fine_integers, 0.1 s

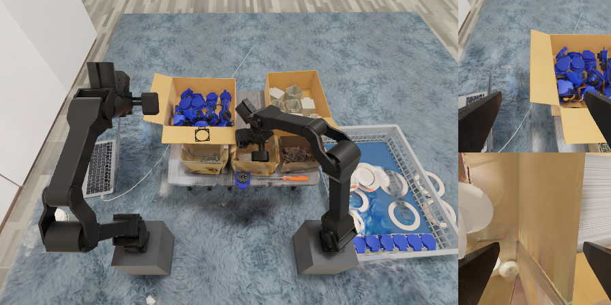R 363 -99 34, 33 -7 -94, 94 1 33, 86. L 350 306 277, 77 -1 -64, -2 -100 -1, 86. Camera -197 15 822, 55 0 -84, 0 -100 0
36328,-9893,3385,20042,20080,2663,8567,35000,30581,27669,28427,-319,13349,8600

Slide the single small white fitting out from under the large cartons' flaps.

36288,-10051,3386,20016,20047,2490,8562,34984,30578,27681,28424,-315,13351,8600
